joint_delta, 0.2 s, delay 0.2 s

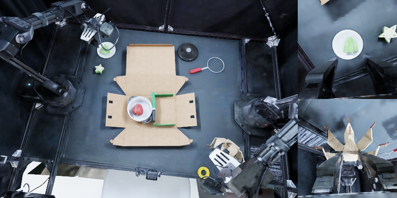R joints 51 8 10 -2 100 -2, -209 -288 143, 40 -29 -87, 60 80 1, 33. L joints 68 -3 31 -12 59 93, 275 317 85, -5 -18 -98, -94 35 -1, 57. Camera -243 30 897, 29 2 -96, 10 -99 1

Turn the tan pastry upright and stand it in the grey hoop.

R479271664511377481467 L500500500500500500501
